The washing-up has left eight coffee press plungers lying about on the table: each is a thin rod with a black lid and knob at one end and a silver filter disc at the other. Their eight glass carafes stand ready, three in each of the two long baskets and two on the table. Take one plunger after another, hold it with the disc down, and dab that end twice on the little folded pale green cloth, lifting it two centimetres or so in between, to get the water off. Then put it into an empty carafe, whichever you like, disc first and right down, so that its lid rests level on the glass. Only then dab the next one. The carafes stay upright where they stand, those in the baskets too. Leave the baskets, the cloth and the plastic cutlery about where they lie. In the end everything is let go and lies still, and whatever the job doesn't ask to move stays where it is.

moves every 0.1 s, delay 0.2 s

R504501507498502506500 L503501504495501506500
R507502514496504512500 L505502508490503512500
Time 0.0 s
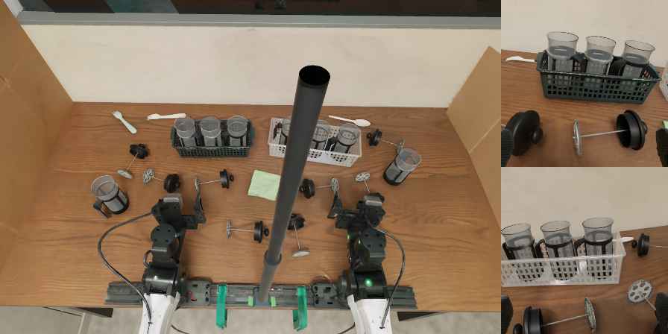C558 R578696350508507599599509491092 L455702352506512599599486495092

R514507524491508520500 L511501515482506521500
R518504531490511526500 L516492520480510527500
R523497541490515533500 L521490526476515533500
R526489550491518538500 L522493529473518537500
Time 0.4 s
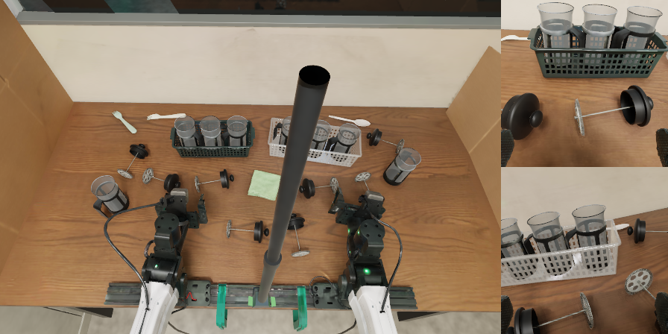C558 R581701355513517598597518484092 L457707354509531595600496492092

R531490561491523543500 L524494532472521540500
R535490569492527546500 L525493534473524540500
R537492573492530546500 L525492536474527539500
R537493575492532546500 L525492537474528538500
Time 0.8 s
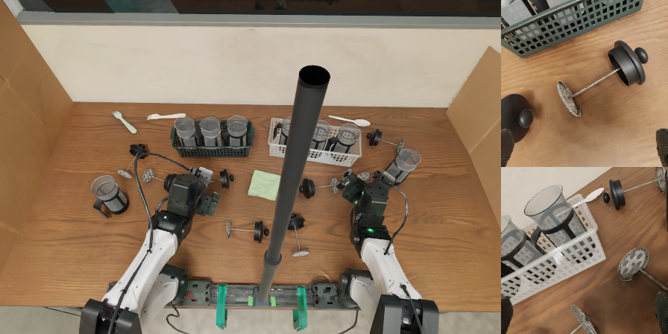C558 R589705368521539590583541463092 L464709360509564576594521472092

R536491575494534542500 L526492538474531536500
R535492574495535539500 L526495539474532534500
R533494569497535534500 L525499537474532531500
R533496567497535531500 L525502536474531528500
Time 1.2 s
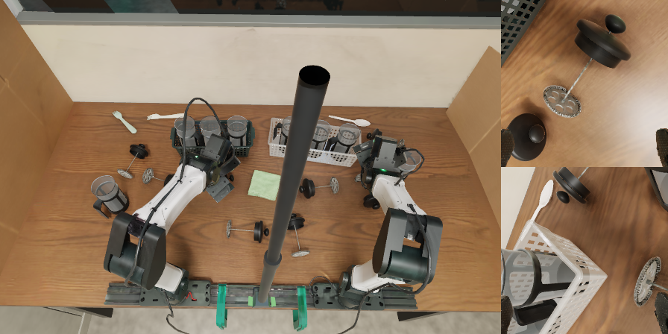C558 R604710392525570567536557427092 L474711370492592538564534431092

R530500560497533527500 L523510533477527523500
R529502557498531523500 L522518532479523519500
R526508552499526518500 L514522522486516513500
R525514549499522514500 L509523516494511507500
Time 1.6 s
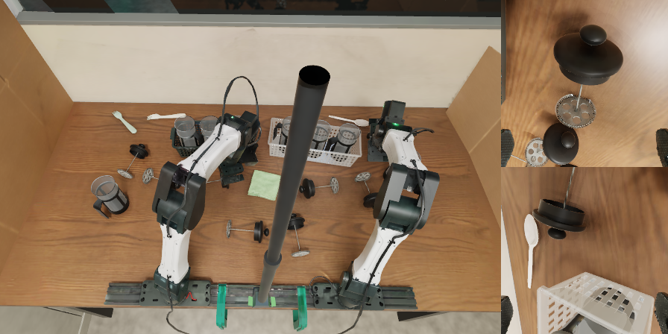C558 R613713409521584550497552415092 L481712378473595513535522409092

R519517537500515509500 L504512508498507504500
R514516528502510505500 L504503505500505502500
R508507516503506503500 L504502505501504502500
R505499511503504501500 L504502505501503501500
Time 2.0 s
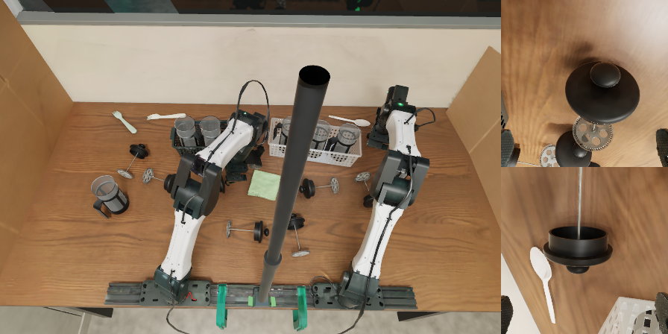C558 R621720423518590539469543415092 L483719382464593504522512403092

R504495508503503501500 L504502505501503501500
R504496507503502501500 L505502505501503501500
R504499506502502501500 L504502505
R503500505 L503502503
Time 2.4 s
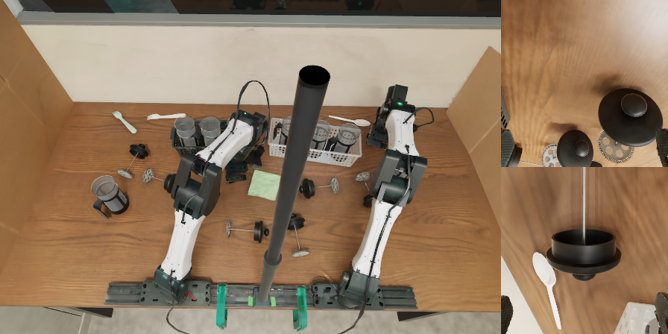C558 R622721425518590540466543416092 L483719382464593504521512403092

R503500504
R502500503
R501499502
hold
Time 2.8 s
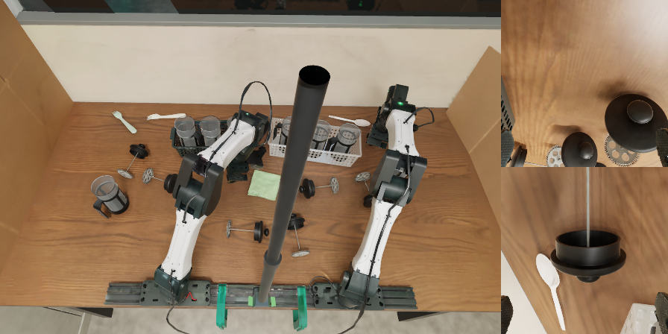C558 R623721426518590541465544418092 L484720383463593505519513403092

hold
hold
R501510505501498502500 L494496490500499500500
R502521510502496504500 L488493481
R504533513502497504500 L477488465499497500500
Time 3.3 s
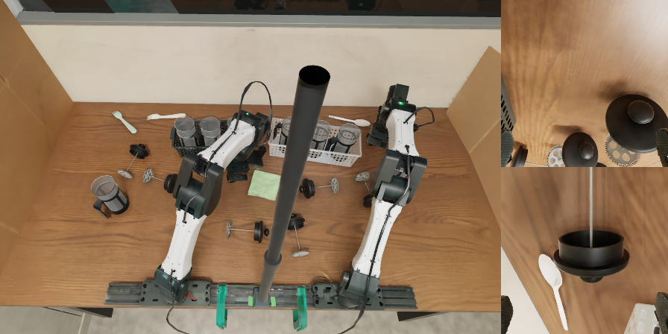C558 R623721427517590541464545418092 L484720384463593506519513403092

R504539514500497502500 L471478457501496499500
R501533512 L473482463503496498500
R500524512 L476494470503496498500
R500509509502497499500 L480520481500496500500
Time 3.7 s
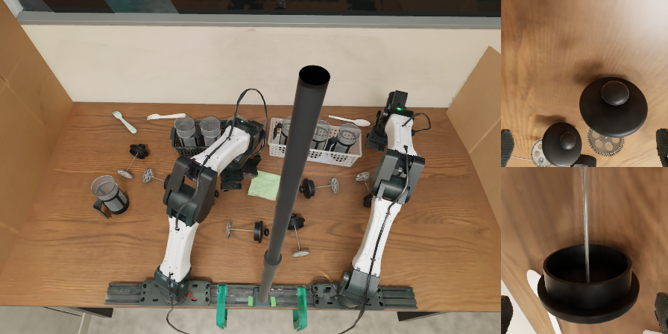C558 R625731430514590542463544418092 L480720375462592503519511402092

R500500507502498499500 L482538487499496501500
R499496505502498499500 L484540491498497501500
R499497504501498499500 L484537490497497501500
R498500502 L485531491496497501500
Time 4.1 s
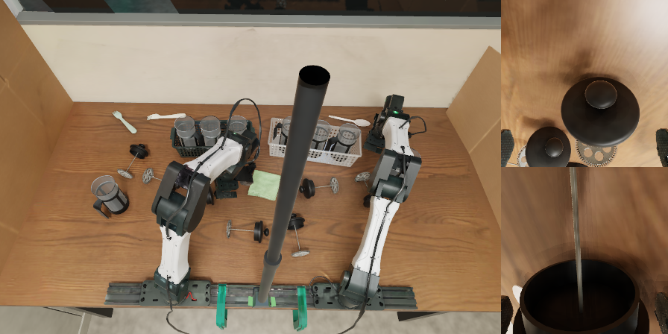C558 R625737432513590542463544418092 L476725370464593507520515403092

R498500502 L486527490496498502500
R498501500 L488517491496498502500
L489510491496498501500
L490505492497498501500
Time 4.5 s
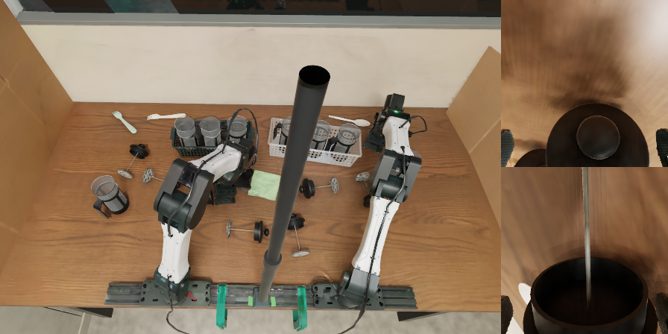C558 R625736433513589543463544418092 L474734370464593507521515403092

L490505492498498501500
L491505492498498501500
L490504492497498501500
L493501495
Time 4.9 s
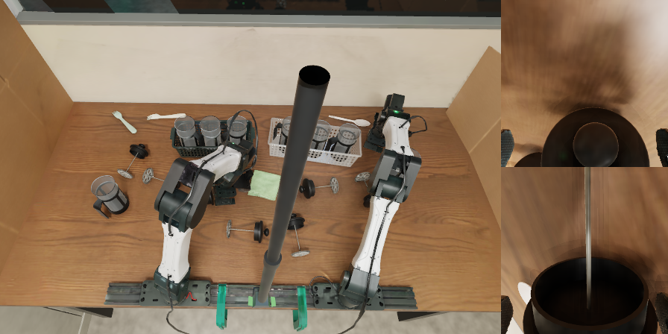C558 R625736433513589543464544418092 L474736370464593506521515403092

L495500496
L498500497
L499499498
hold
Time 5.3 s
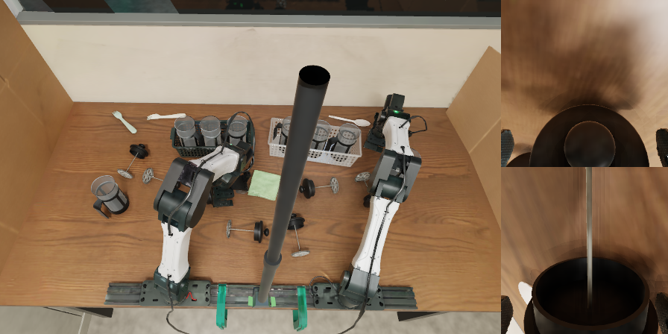C558 R625736433513589543464545418092 L472737369463593504522513403092

hold
hold
hold
hold
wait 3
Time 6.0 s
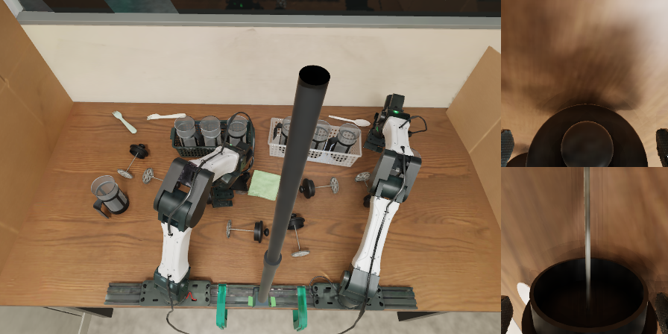C558 R625737433513590543464544418092 L472737368463593504522513403092

hold
hold
hold
hold
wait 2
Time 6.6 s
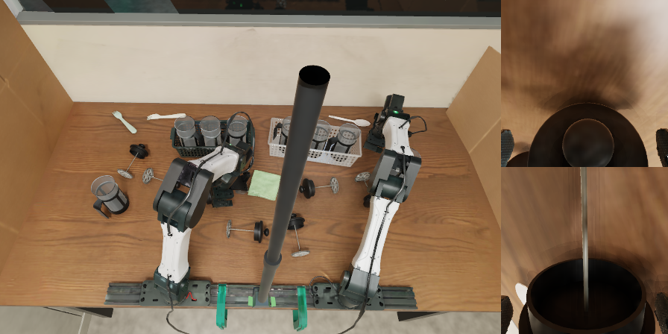C558 R625737432513590542464544418092 L472736368463593504522513403092

R500499500501500500460 L501500500500500500460
R500499500501500500460 L501500500500500500460
R500497500500500500460 L501500500500500500460
R500497500500500500460 L500500500500500500460
R500497500500500500460 L500500500500500500460
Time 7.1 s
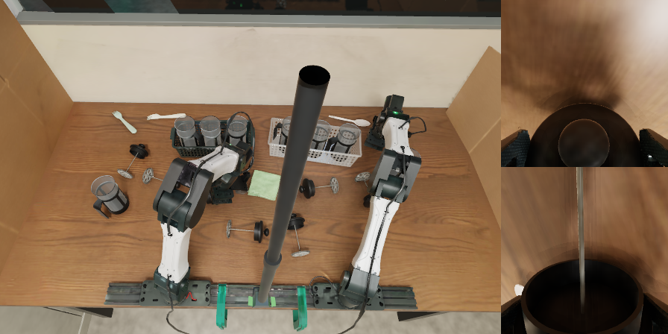C558 R625737433513589543464545418072 L472736368463593504522513403071

R500497500
R500497500
R500481500501499499490 L503482505503499499490
R500464500502499498490 L505464509506499497490
R495439489499492489490 L516452513518491492490
R492416480497485481490 L526447516529484487490
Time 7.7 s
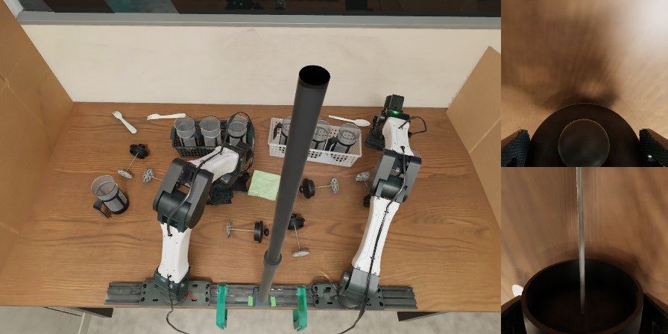C558 R625737431512591541464542417072 L471735367463593502522511403071

R485402469497480476490 L538453516537477479490
R476405460495477474490 L549462516541475473490
R468429446492480479490 L551471513538475468490
R467453438489483483490 L549476512535475464490
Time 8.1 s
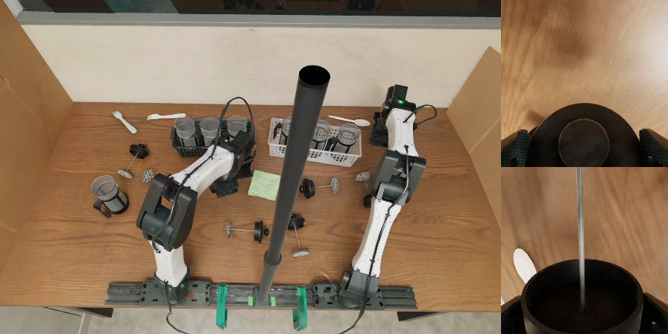C558 R621723423515593534476537410072 L477720371473594523535531412071

R469474430489488489490 L547478513531476460490
R471484427490490493490 L546478512529477457490
R472497426491495499490 L545481512525480455490
R472508427493499503490 L544485512521482454490
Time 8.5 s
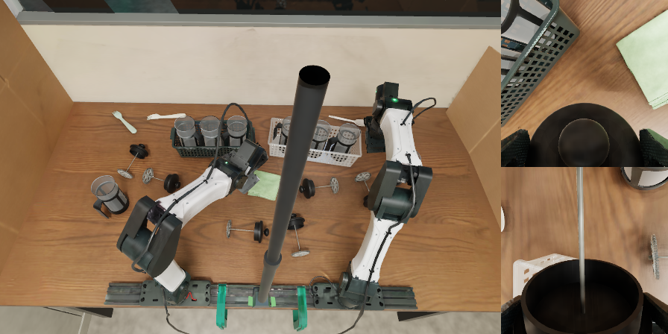C558 R606705399521594525501525403072 L497708378505577564572542444071

R473522428493503508490 L538492511517486458490
R472530431493507512490 L535498510514489462490
R474536436494510514490 L524516506507493475490
R475540437495513515490 L514530501501496487490
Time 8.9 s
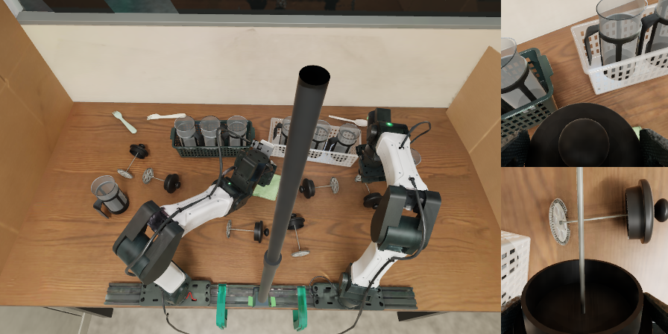C558 R597708375517597514503514401072 L511700383526548584592515463071

R480542443495514514490 L506526499498497495490
R483542449495514513490 L504515499499498498490
R491537465496511509490 L504507500
R495533476497508505490 L504506500
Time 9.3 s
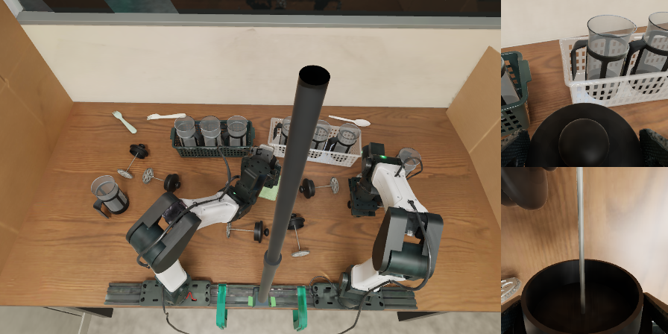C558 R588725350502600502491502400072 L517704385532536588594497467071

R498524490500505502490 L504508500
R500519495500504501490 L503508500
R501511499500503501490 L502507500
R501507499 L501503500
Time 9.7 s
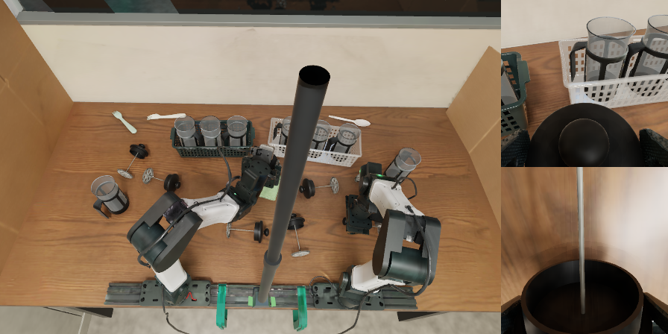C558 R585735342496600499485499401072 L518704385532536588595496468071

R501505499
R501505499
R501505499
R501504499
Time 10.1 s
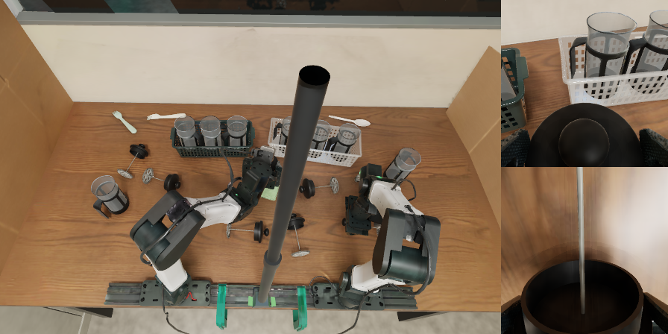C558 R585736342495600500484499401072 L518705385531536588595496468071

R501502500
hold
hold
hold
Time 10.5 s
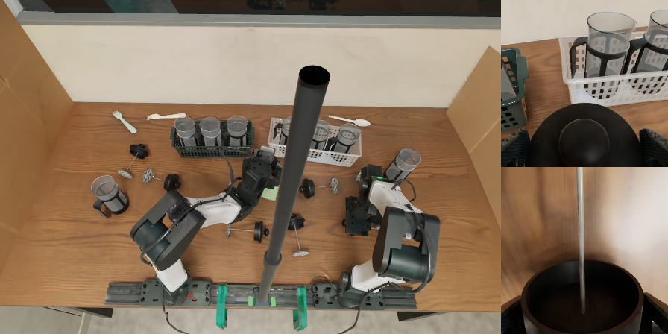C558 R586737342495600499483498402072 L518705385531536588595496469071

R500500500500500500521 L501507500498500502490
R500500500500500500521 L501515500496500503490
R501485506503500499518 L499525498494500506490
R503469512505500499500 L498531496492501507490
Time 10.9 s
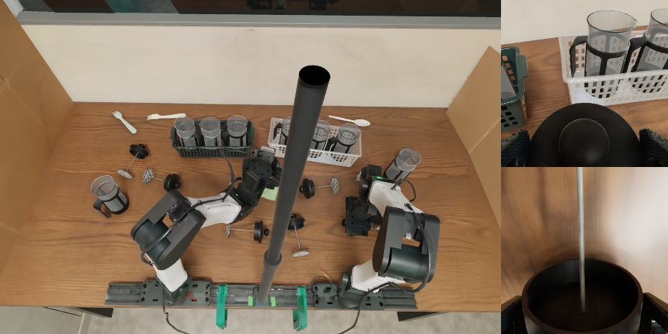C558 R586737342495600499482498402082 L518707385530537588595496469071

R505454513505487495500 L498521497494501505490
R508443517506474492500 L499513498496501504490
R508453514501453489500 L500497500500500500490
R507465512497437487500 L501481502504500496490
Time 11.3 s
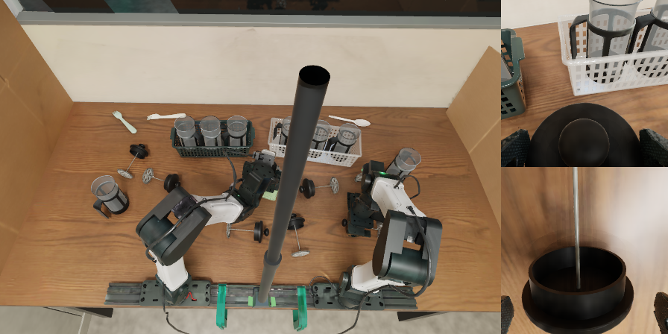C558 R586730341495600497486496401091 L518712384529541586595499469071

R505477510493428487500 L501470501506500494490
R505483508489426487500 L500459501508500493490
R505486508487426487500 L500476501505500496490
R505486509486426488500 L501499501500500500490
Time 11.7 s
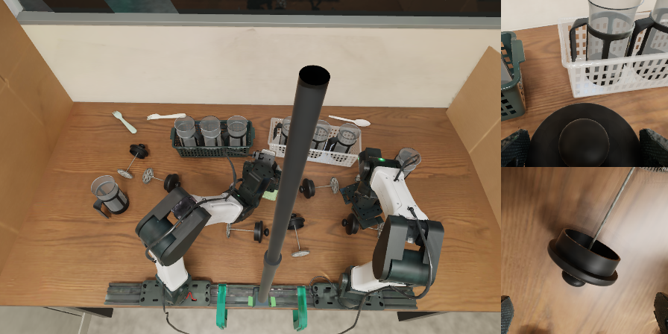C558 R586721343506599492540490409091 L518710385530540587595498469071

R505486509483426489500 L499523499494500505490
R505486509481426490500 L497535496491501508490
R505486510479427491500 L498526497493501506490
R504486510478428491500 L499513498496501503490
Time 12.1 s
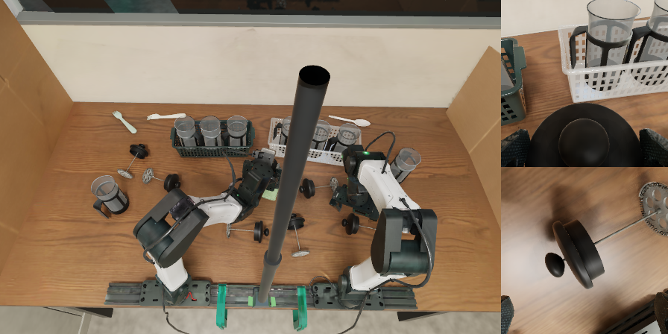C558 R585720343522596484587473460091 L518710384529540587595498469071

R503487510475429491500 L500498500500500500490
R503487510473429491500 L502482503504500496490
R503490508470430491500 L501470502506500494490
R503491506467431490500 L500458501508500492490
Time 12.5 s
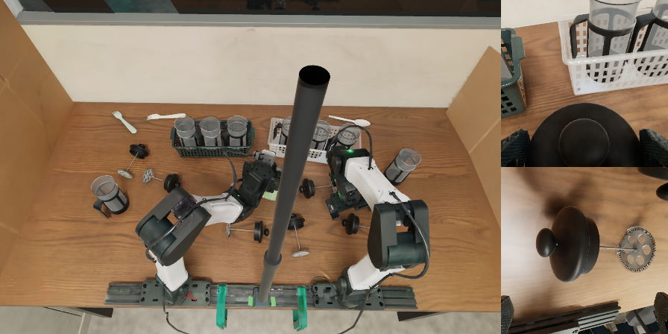C558 R584719342537591483592467523091 L518712384529542586595499469071

R503494503465436490500 L497430504509498492490
R502498500465441489500 L494409508509497492490
R502504498472457491500 L477402517506490494490
R502508497480471493500 L459404523504485496490
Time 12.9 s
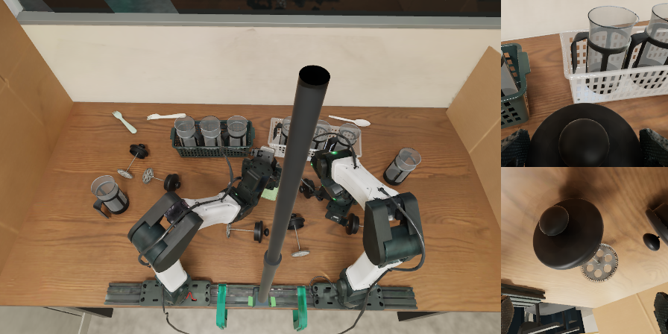C558 R583718343555583486548482586091 L517703384530539587595497469071

R502505499489483495500 L440418528500479499490
R501501500494489496500 L433426530499477501490
R501497501497492497500 L437436528498478501490
R501497502498494497500 L441444525498480501490
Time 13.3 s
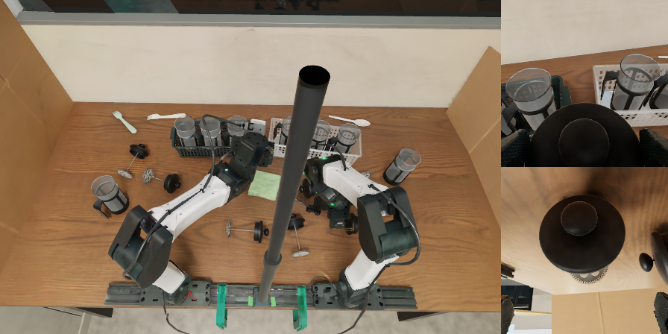C558 R584721341561578486523498597091 L505681390516543589599500483071

R501497502498495498500 L453471523497484502490
R500498502499495498500 L462495522496487502490
R500498501499496498500 L473513517496491503490
L480518513496493502490
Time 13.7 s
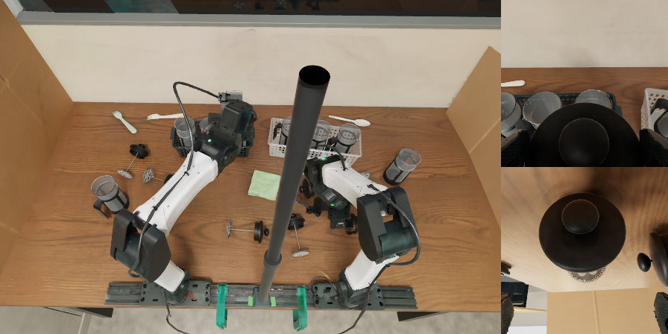C558 R584720342563577487520500598091 L489668398496548588600503503071

L486508508499495501490
L489501505500496500490
L490498502501497500490
L490498502
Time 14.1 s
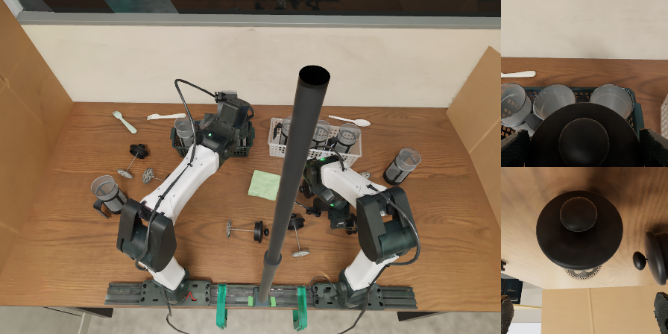C558 R584720342564576489518500598091 L485674401491552585600506507071

L490499502
L490499501
L492499501
L495499500
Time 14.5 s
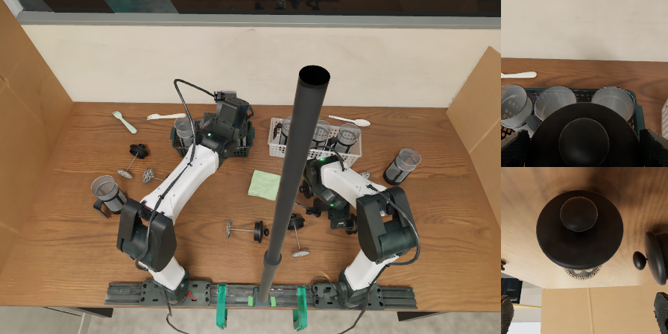C558 R584720342564576489517500598091 L484673402490552585599505509071

L498499499
hold
hold
hold
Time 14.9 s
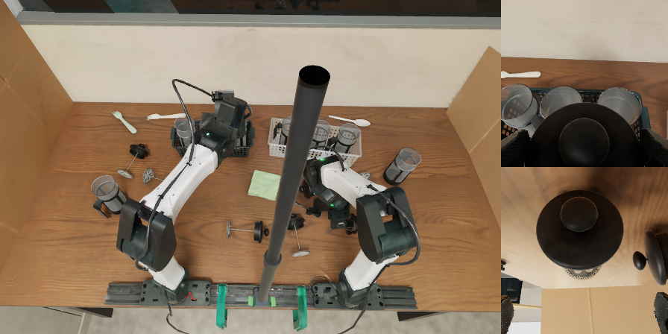C558 R584720342564576489517500598091 L482674402488552585599506510071

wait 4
R500513499 L502498506502500499490
R501525498 L504497512505500498490
R503535498 L508498524510499495490
R505539497498499500500 L510504532512499494490
R506533498 L510515535510499495490
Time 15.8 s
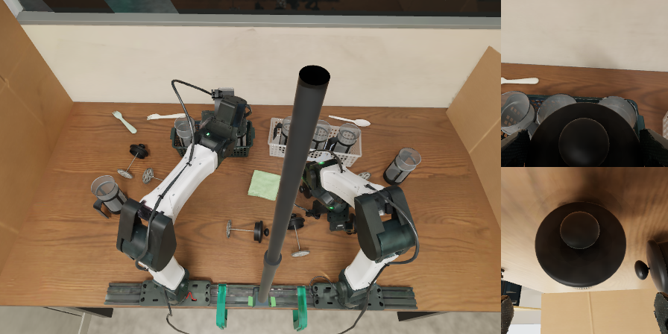C558 R584725342564576490517499598091 L483670405490546588599502510071

R507526498498500500500 L510520534509499496490
R505515499 L510520529506500497490
R505507500 L509520523504500498490
R504503501 L506518516
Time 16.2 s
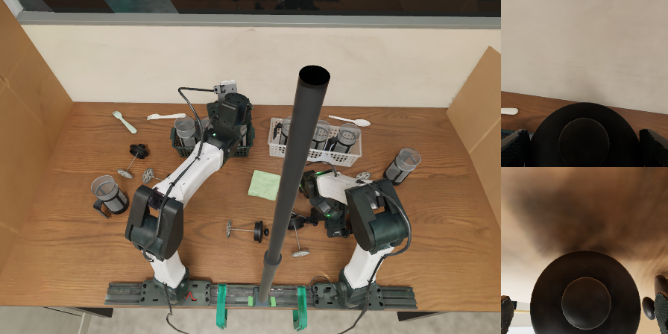C558 R585736341564576490516500599091 L487670416492531595599491511071

R503503502 L504516511
R503503502 L503513507
R503502502 L502510506
R503501501 L502508505
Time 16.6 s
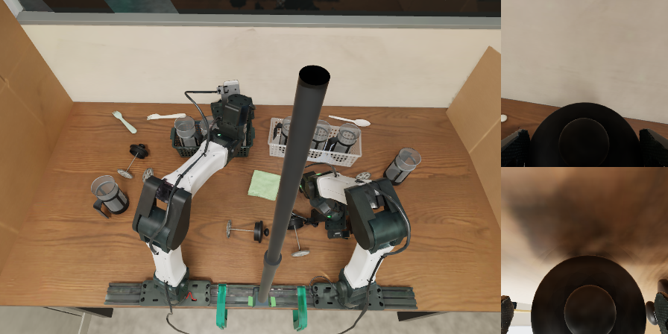C558 R585736340564576490516500599091 L489672420492528596599490511071

R501501501 L502507505
L502508505
L502508505
L501506504
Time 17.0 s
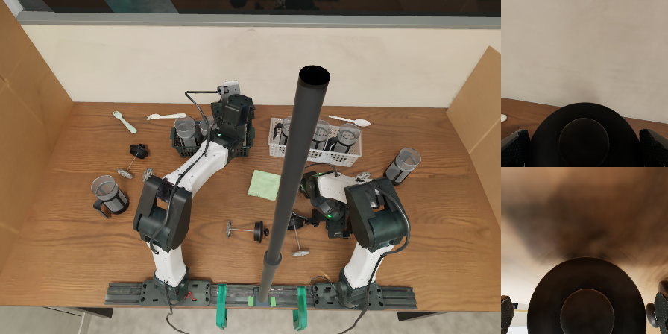C558 R586737340564576489517500599091 L489673420492528596599490511071

L501501503
L501497502
L501497501
L501496501
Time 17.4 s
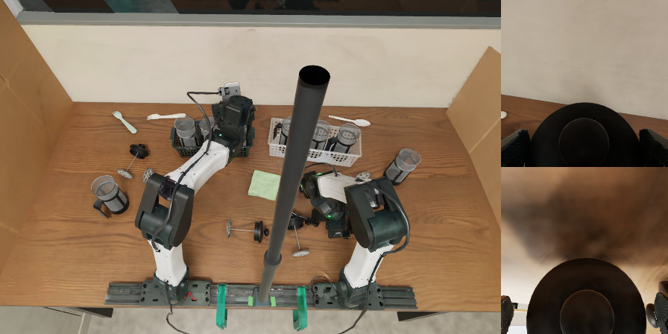C558 R586737340564576489516500599091 L489676421492529595599491511071

L501496501
L501497501
L501497501
L501496501
L501497501
L501498500
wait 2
L502507501
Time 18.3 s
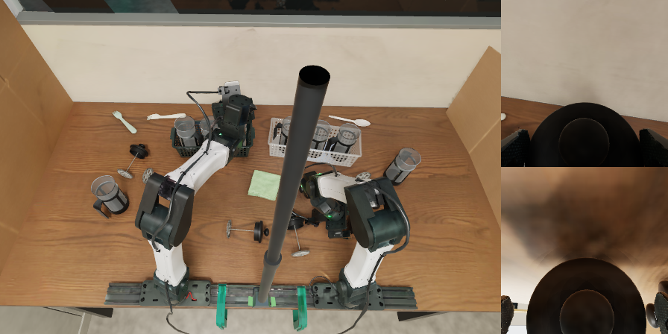C558 R586737341564576489516500599091 L489675421492529596599490511071

L503514503498500501490
L504525504495500502490
L504533504493500503490
L504535504493500503490
L504536504493500504490
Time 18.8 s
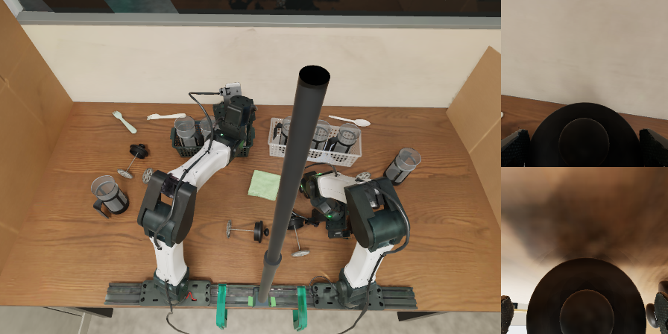C558 R586737341564576489516500599091 L490679423492530595599491511071

L504539504492500504490
L504540504492500504490
L503535503494500503490
L503531502495500503490
